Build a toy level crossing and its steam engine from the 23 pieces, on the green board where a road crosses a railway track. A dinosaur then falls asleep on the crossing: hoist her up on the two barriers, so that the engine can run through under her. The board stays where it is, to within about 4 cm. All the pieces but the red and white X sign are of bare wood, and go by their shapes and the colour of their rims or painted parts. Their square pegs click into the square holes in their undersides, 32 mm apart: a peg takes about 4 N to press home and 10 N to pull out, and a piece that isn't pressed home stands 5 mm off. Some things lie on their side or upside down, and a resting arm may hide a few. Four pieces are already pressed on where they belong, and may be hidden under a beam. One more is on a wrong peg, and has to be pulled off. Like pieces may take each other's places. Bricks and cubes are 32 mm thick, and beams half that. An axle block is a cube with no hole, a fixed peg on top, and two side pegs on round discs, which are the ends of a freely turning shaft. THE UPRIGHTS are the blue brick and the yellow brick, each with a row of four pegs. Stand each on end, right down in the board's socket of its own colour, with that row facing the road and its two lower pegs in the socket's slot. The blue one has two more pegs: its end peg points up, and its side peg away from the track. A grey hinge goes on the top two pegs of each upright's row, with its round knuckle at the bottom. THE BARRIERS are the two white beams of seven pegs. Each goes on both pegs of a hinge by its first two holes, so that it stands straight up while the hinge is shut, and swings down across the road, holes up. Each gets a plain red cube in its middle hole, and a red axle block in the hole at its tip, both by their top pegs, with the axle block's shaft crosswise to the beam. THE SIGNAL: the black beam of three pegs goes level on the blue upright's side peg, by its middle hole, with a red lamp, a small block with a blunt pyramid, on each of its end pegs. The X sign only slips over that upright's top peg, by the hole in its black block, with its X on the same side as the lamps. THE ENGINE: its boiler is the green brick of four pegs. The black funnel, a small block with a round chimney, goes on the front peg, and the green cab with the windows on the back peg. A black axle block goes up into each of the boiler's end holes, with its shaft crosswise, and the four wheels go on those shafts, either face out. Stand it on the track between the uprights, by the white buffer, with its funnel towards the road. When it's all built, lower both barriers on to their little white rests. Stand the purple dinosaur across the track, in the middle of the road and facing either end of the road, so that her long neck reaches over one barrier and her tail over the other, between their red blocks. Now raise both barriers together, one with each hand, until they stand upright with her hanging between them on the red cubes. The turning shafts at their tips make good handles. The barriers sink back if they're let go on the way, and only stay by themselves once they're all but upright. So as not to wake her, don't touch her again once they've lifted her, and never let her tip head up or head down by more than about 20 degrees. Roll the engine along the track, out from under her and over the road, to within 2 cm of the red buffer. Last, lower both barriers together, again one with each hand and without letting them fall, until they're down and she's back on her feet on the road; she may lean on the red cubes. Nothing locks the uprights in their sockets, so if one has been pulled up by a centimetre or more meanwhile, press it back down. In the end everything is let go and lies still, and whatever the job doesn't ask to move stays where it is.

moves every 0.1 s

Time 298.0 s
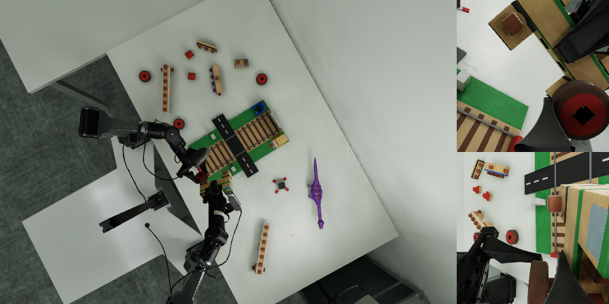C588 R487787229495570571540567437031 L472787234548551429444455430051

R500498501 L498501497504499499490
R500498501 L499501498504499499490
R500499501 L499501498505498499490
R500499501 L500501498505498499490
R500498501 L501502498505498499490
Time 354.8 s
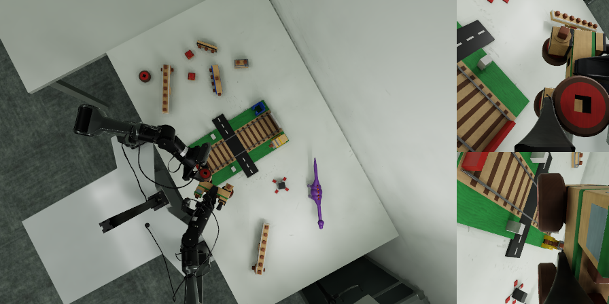C588 R485788224537551578516414548031 L476778238551566445476449417051

L506512501501499501490
L505513500
L505514499
L504512499
L503509499
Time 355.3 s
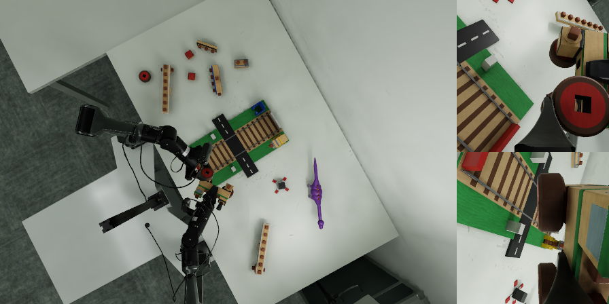C588 R485788224537551578516414548031 L477781239552566446478449417051

L502507499
L501506499
L501506499
L501505499
L501504499
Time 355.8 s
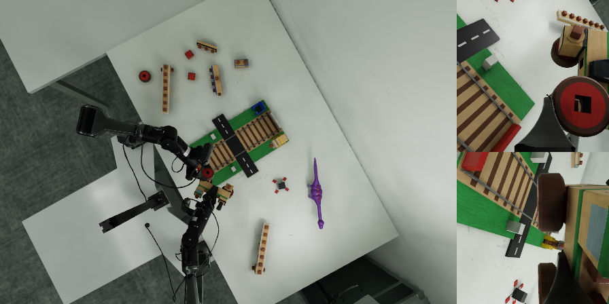C588 R485788224537551578516414548031 L478782238552566446478449417051

L500503500
L500501500
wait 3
L499500500
L499501499
hold
L500502499
L500502499
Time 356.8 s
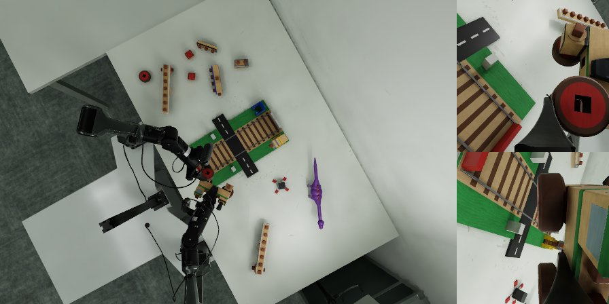C588 R485788224537551578516414548031 L478782238551567446478449417051

L500502499
hold
L500501499
L500502499
L500502499
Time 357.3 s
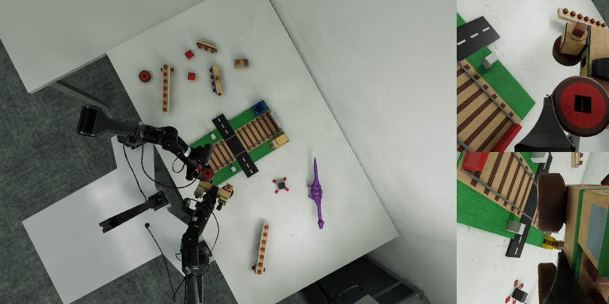C588 R485788224537551578516414548031 L478783238551566446478449417051

L500502499
L499502498
L499503498
L499503498
L499504498
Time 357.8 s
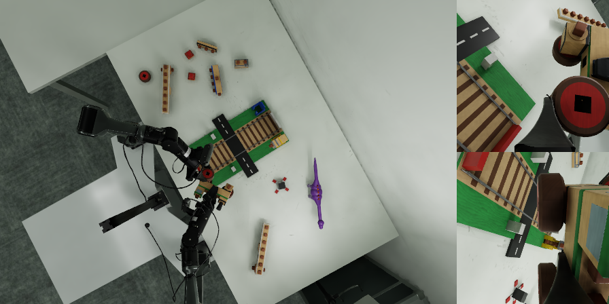C588 R485788224537551578516414548031 L478783238552566446478449417051

L499504498
L499504498
L499503499
L499502499
hold
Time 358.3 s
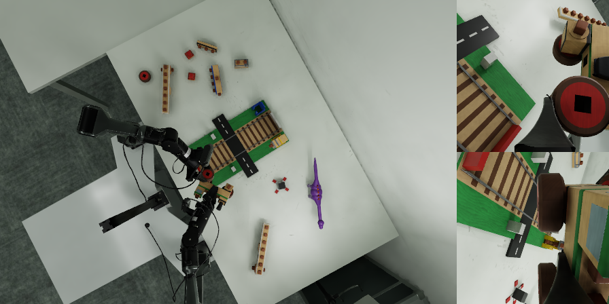C588 R485788224537551578516414549031 L478784237552566446478449417051

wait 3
R501496501502500500490 L497504498500501502490
R501493502 L495506497500502503490
R502493502 L495507497500502503490
R502491502503501500490 L494509496500502503490
R502489503504501501490 L493511495500503504490
R501489503504502501490 L493511495500503504490
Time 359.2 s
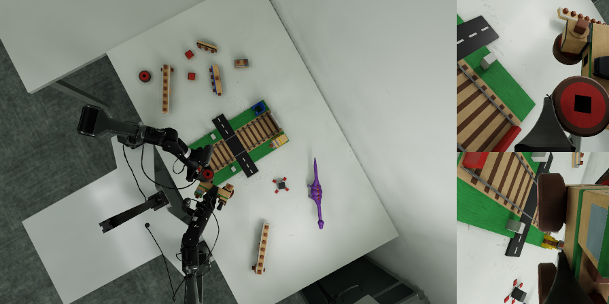C588 R485788224537551578515414549031 L478785237552566446478449417051

R501489503504501501490 L491513494501503505490
R500489503504501501490 L490515494501503506490
R500489503504501501490 L490514494500503506490
R500489504504501501490 L491512495500503506490
R500489504504501501490 L492511496501503505490
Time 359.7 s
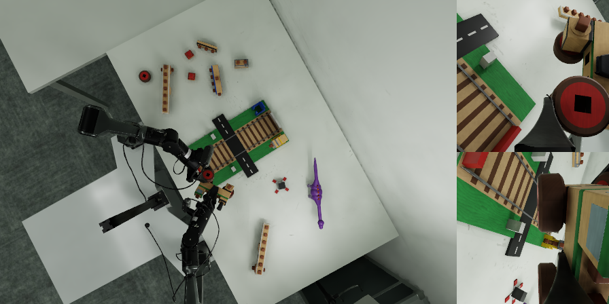C588 R485788224538551578515414549031 L478785237552566446478449417051

R500490503504501501490 L492511496501503505490
R500490503504501501490 L492511496501503505490
R500491503503501502490 L491511496501503505490
R500492503503501502490 L491511496500503505490
R499492503503500502490 L491511496501503505490
R499492503503500502490 L491511496501503505490
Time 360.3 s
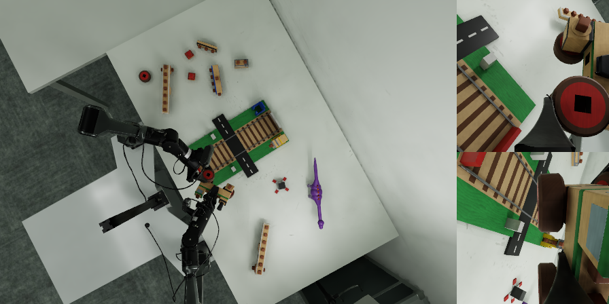C588 R485788224538550578515414548031 L478785237553566446478449417051

R499493503503500502490 L491511496501503505490
R500494502 L490512496501503505490
R499494502 L489513496501504506490
R498495502 L489513495501504506490
R498496502 L489513495501504506490
R498496502 L488514495501504506490
R498497501 L488514495501504506490
R498497501 L488514495501504507490
R498497501 L488514495501504507490
R498497501 L488515495501504507490
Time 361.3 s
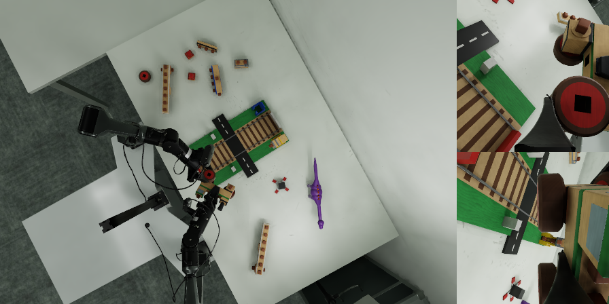C588 R486787224539549578515413547031 L479784237554565446478449417051

R497499502 L487515495501504507490
R497499502 L487516495501504507490
R497499501 L487516495501504507490
R498499501 L487516495501504507490
R499499501 L487516495501504507490
L487516495501504507490
L487516495501504507490
R498499501 L487516495501504507490
R498499501 L487516495501504507490
L487516495501504507490
L487516495501504507490
L487516495501504507490
L487516495501504507490
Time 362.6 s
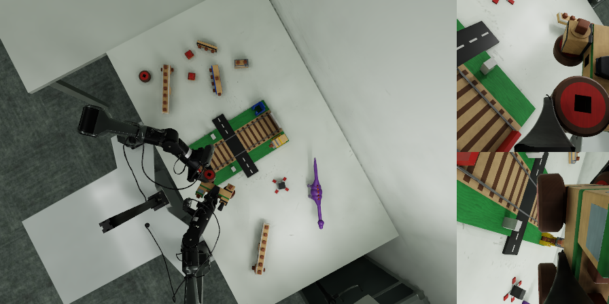C588 R486787224539549578517413547031 L479784237554565446477449417051

R500500500 L500500500500500500490
hold
L499502499
R499503499 L497506498
R498507499497499499490 L495508499500501504490
R497510498496498498490 L494508500500501505490
R497512497495498498490 L493508501500501506490
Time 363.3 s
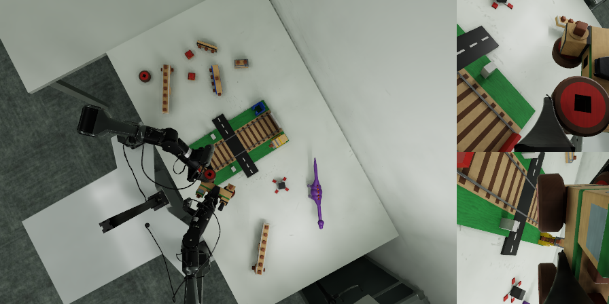C588 R486786225539548578518413545031 L480782237555564446476450417051

R497512497495498498490 L494508501500501505490
R497515497494498497490 L493509501500501506490
R497517496493498496490 L492509502501502506490
R498518495492497496490 L491510502501502507490
R499517495492497495490 L493509501501501505490
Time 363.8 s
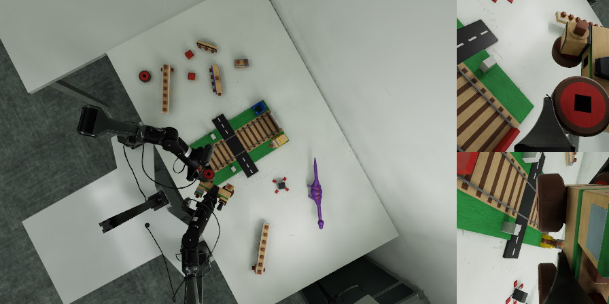C588 R485786225538549579520413545031 L478783237552565445478448417051

R500517495492498495490 L494508501501501504490
R501516495492498495490 L495508501501501504490
R501516495492498494490 L495508501501501504490
R502516495492498494490 L496507501501501503490
R502516495493498494490 L496508501501501503490
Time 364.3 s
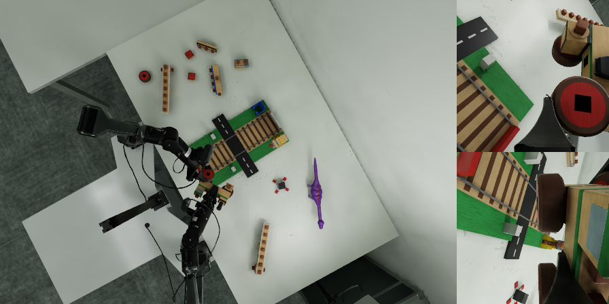C588 R485786225537550579519413546031 L478783237552566445478448417051

R502515495493498494490 L496507501501501503490
R503514495494499495490 L497506501501501503490
R503513494494499495490 L498505500
R504511494495500496490 L499503500
R504509495496500496490
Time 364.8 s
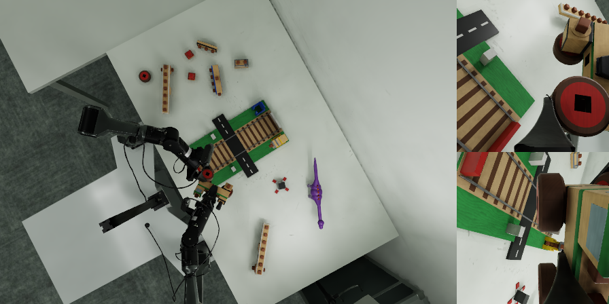C588 R484788225537551578518414547031 L477785237550567445479448417051

R504508495496500496490
R504507495496500496490
R504506496497500497490
R503505497497500497490 L500498501
R503505497498500498490 L500498501
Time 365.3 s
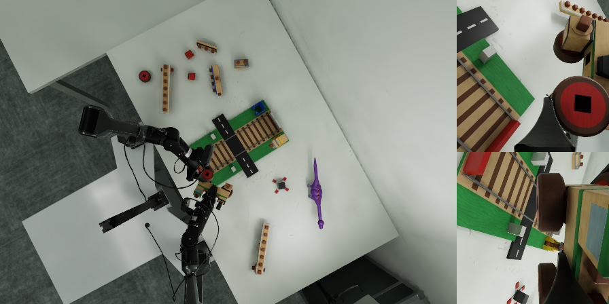C588 R484788225536551578517414549031 L477785237548568445480447417051

R503504497 L500498501
R503504497 L500498500
R502504497 L501497500
R502504498 L501497500
R502503498 L501497501
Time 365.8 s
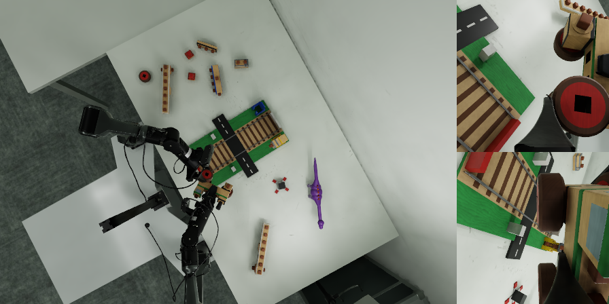C588 R484789225536551578514414549031 L477786237548568445479448417051

R502503498 L501497501
R502503498 L501497501
R502503498 L501497501
R502502498 L501497501
R502502498 L501497501
R502502498 L502497501
R502502498 L502497501
R502502499 L501497501
R502501499 L501498501
R502501499 L501498500
R502501499 L501498500
R502501499
R502501499
R502501499
R502501499
R502501499 L501496502
R502501499 L501493503
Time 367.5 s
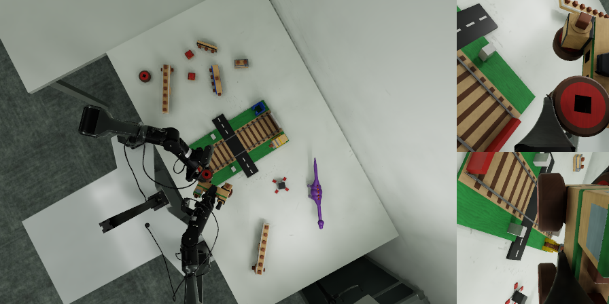C588 R483789225536551578515414549031 L476786237547569445478448417051

R502500499 L502491504
R502500499 L504488506
R503501498 L504489506
R503503498 L504492505
R503504497 L503493504
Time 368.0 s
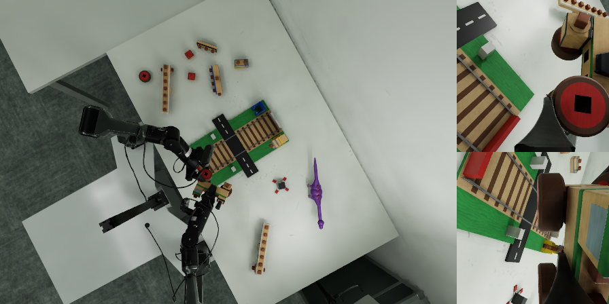C588 R483788225535550579516414548031 L476785237546569444478448418051

R503504497498501498490 L504493504
R503504497498501498490 L504493504
R504504497498501498490 L504494504500498498490
R504504497498501498490 L504494504500498498490
R503504497498501498490 L504494503
R503504497498501498490 L504493503500498498490
R504504497498501498490 L504493503500498498490
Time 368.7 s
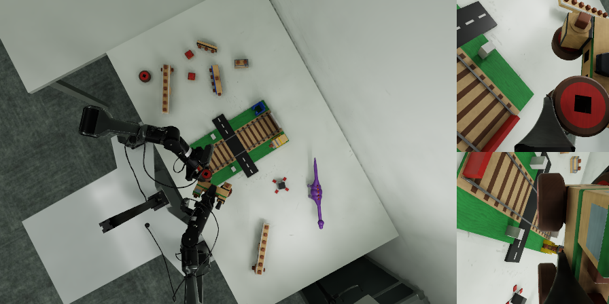C588 R483788225535550579516414548031 L476785237545569444479447418051

R504504497498501498490 L504493503500499497490
R503504497498501498490 L504493503500499497490
R503504497498501499490 L504493503500499497490
R503504497498501499490 L503498500500499497490
R503504497498501498490 L502503497500499497490
R503504497498501498490 L502506496500499497490
R503503497 L501508495
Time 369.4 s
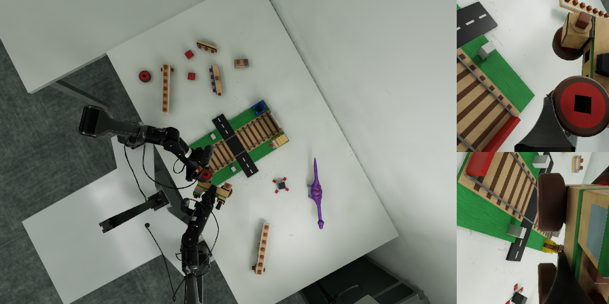C588 R483789225535551578515414549031 L476786237547569445479448417051

R503501498 L501505496500500498518
R502500500 L501503497500500499518
L500502498500500499515
R491491508504498504490 L500502498
R486487512506496506490 L500503498
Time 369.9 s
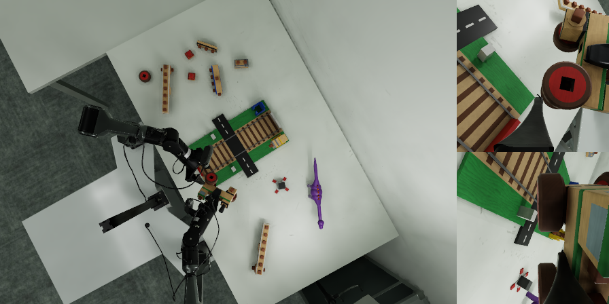C588 R488792221542554573513417554031 L476786237548568445478448417067

R487488511506496505490 L501504498
R490491509504496504490 L501504498
R493494506503497502490 L495494506
R496496503 L488486513
R499498501 L481479521502499503500
